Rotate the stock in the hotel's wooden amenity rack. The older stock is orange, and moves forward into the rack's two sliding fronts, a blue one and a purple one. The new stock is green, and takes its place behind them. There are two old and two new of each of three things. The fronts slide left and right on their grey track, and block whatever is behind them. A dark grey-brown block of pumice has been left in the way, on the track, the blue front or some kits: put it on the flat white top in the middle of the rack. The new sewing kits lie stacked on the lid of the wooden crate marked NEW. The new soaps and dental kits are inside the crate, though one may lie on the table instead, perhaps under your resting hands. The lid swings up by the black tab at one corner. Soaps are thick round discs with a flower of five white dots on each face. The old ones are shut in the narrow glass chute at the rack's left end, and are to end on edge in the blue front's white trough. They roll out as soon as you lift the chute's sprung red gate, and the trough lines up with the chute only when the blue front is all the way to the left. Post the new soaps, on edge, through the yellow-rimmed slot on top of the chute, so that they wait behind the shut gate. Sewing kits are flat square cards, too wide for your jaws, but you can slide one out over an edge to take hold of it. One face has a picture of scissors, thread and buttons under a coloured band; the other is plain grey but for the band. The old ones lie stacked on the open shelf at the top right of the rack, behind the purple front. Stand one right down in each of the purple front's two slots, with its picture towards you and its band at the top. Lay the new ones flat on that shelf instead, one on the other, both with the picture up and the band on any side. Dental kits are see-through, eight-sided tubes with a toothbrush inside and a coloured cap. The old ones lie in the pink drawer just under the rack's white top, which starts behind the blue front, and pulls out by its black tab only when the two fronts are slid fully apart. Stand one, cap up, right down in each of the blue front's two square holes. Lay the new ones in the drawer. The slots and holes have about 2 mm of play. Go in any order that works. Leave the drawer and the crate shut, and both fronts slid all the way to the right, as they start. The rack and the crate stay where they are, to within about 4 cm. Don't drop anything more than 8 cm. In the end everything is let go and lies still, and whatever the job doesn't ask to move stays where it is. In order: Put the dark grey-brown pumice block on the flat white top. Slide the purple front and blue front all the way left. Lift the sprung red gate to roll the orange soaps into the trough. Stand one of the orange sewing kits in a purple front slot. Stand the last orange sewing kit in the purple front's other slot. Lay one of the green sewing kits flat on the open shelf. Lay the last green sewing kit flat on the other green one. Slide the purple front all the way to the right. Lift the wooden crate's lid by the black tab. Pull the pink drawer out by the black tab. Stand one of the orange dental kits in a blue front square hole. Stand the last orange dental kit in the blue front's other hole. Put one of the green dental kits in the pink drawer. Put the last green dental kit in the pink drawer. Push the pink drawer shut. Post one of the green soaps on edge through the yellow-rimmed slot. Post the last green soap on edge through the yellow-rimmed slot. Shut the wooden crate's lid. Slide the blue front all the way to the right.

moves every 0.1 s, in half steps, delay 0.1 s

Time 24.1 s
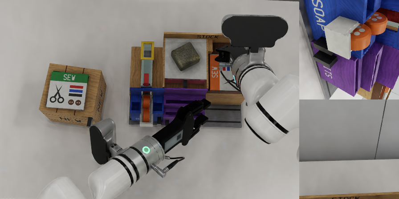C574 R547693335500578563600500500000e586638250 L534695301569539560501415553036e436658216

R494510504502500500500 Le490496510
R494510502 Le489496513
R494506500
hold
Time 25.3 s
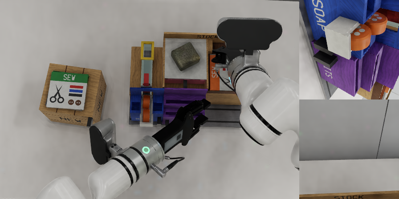C574 R546695336500577564600500500000e585639249 L534696302570538560501415553036e435658218

R498518496 L503520516
R500506492 L502502506
R499500482
R503502470
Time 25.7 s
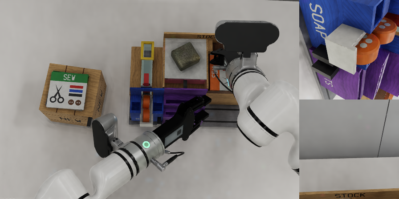C574 R546697335500577564600500500000e585640248 L535698304571537560501414552036e435657222

R502504466
R504504466
R503486480
R502474494
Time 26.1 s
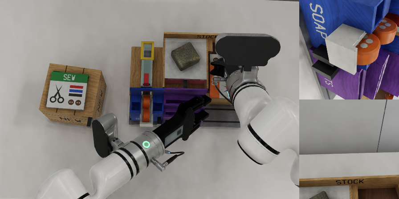C574 R546696330500577564600500500000e587642246 L535699304571537560501414552036e435657222

R502474504
R510486510494500498500
R515494513488498499500
R517492517488498499500
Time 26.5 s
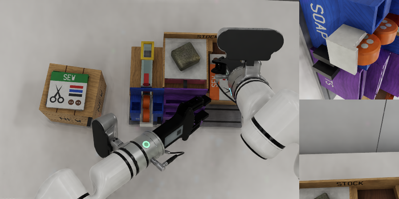C574 R546693330500579561600500500000e587640248 L535699304571537560501415552036e435657222

R508494510492500498500
R508494508494500498500
R508496508492498498500
R513494511492500498500
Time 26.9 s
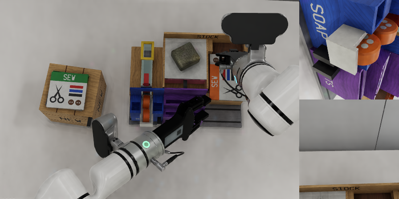C574 R548692332500583556600500501000e586636252 L535699304571537560501415552036e435657222

R511494512492500500500
R508494510492498500500
R508494508
R502496504
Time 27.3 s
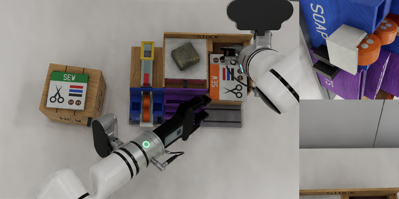C574 R550692334500586551600500501000e586632255 L535699304571537560501415552036e435657222

hold
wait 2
R516476499496492500500 L513500515500502500500
R530456497492482500500 L527500531500504500500
R528464503496490500500 L536494532
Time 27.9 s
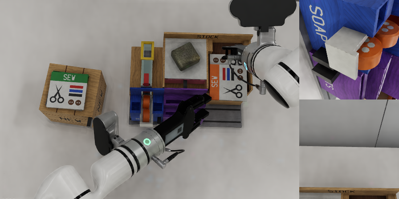C574 R551689333497587548600500507000e587631256 L536700306571538559501415553036e435657224

R512488501 L533492528
L519474523502500498474
L509456518502500498474
L503442518504500498482
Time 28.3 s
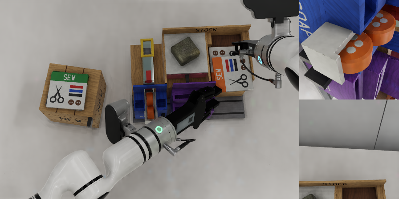C574 R553686334495588548600500509000e590628256 L541697311572537558502415552021e439656231

L501454512
L500472508500500500489e491490518
L502492502500502500490e493494514
hold
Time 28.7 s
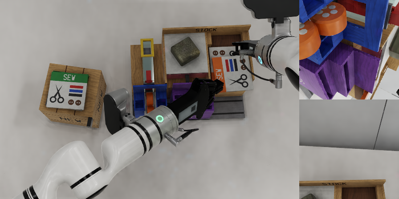C574 R553686334495588547600500509000e590628256 L541689313572536559501415552002e438654234

hold
hold
hold
L498476490498500502500
L495452478496500502500
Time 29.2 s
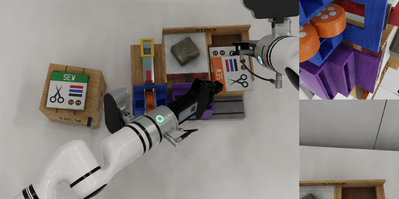C574 R553686334495588547600500509000e590628256 L541689313573537558502415552000e437653235

L483452481486506507500
L469470489475508515500e450436586
L464468500473510519500e451412606
L466466498475514519500
